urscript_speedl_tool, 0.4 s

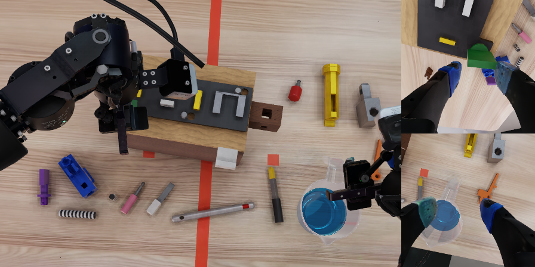R 230 639 120, -4 87 49, 99 -4 16, 47. L -103 654 199, -1 100 0, 12 0 -99, 37. Camera 819, 0 97 24, 100 0 0

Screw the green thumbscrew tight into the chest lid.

speedl(in_tool([0.000, 0.000, 0.000, 0.00, 0.00, 0.00]), a=5) # right
rq_move(125) # right
speedl(in_tool([0.002, -0.003, -0.001, 0.01, 0.00, -1.87]), a=5) # left
rq_move(156) # left
